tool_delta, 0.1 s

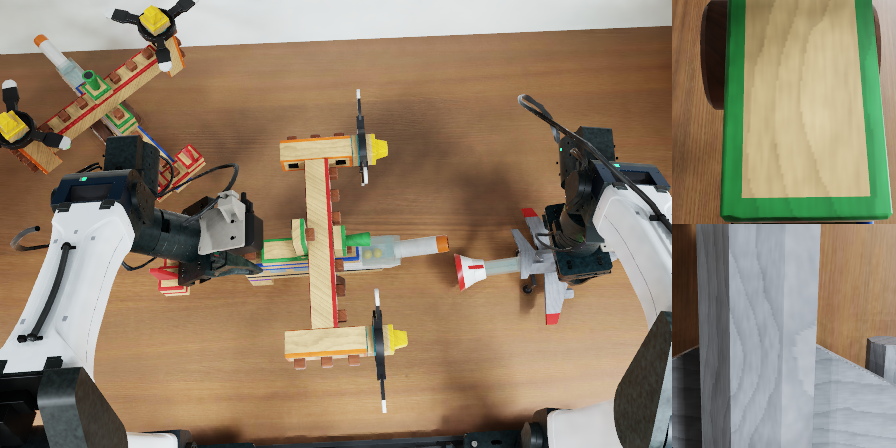R 339 789 252, 23 97 -1, 8 -3 -100, 57. L -120 710 231, 71 70 4, 6 -1 -100, 32. Camera 893, -1 93 36, 100 1 0

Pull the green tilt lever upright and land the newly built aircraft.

R502488481508501501501 L500500500500500500468
